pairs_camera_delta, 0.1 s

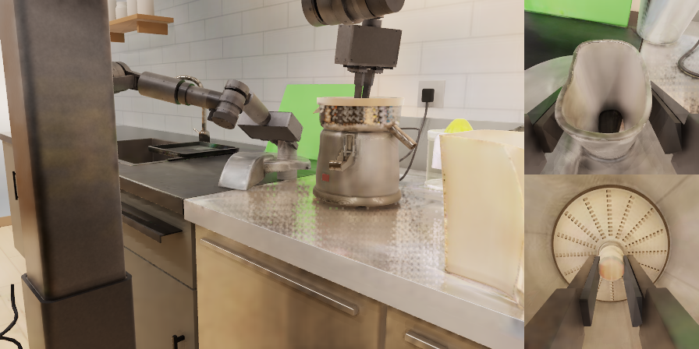R 229 -176 1006, -7 95 29, 85 -9 51, 16. L 72 -86 1257, 44 38 82, 86 9 -50, 44. Camera 260, 0 -98 -19

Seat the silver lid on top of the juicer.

R: position x=+0 y=+6 z=+1 rotation rx=+0.0 ry=-0.2 rz=-0.1 grip=-16 | L: position x=+0 y=+0 z=+0 grip=-14
